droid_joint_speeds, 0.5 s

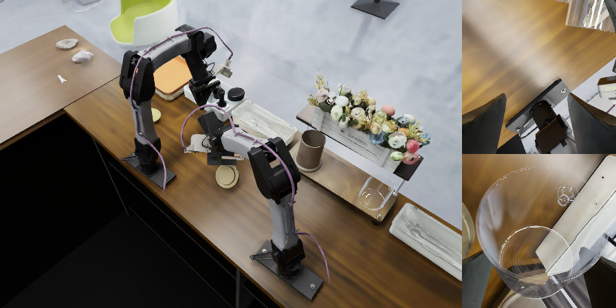R joints 72 108 79 -32 20 -61, 217 81 101, 46 33 -82, 64 51 57, 85. L joints 1 95 91 -90 27 33, 247 254 197, -4 -46 -89, -50 -76 42, 63. Camera -430 -443 1092, 49 40 -78, 63 -78 -1

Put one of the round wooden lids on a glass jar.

[-0.11, -0.85, -1.04, 0.44, 0.59, 1.30, 0.49, -0.45, 0.72, -0.20, 0.01, 0.57, 0.91, 0.47]
